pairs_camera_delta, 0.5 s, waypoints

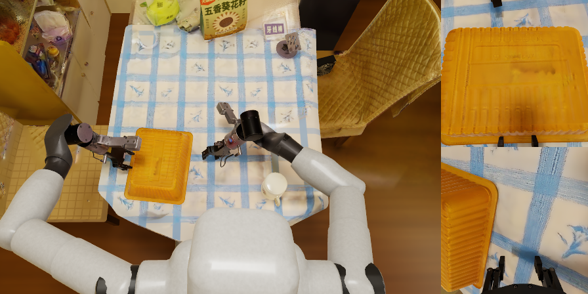R -33 32 1206, -50 37 78, 85 3 53, 46. L -329 46 1199, 39 34 86, -8 94 -33, 45. Camera 1174, 1 -34 -94

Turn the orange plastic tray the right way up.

R: position x=-1 y=+2 z=+1 rotation rx=+0.2 ry=-0.1 rz=-0.2 grip=-1 | L: position x=+46 y=+18 z=-5 rotation rx=-0.2 ry=-2.9 rz=-8.5 grip=-1
